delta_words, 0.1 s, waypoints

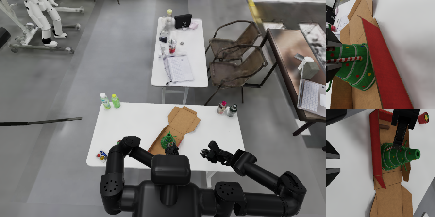R 288 1219 436, -56 71 43, 60 0 80, 15. L 76 1271 512, -1 67 74, -93 28 -26, 26. Camera 1376, 1 84 55, 100 -1 0

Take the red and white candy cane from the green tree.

R right 0 open 1 L left 1 up 6 near 3 tipaway 0 close 9
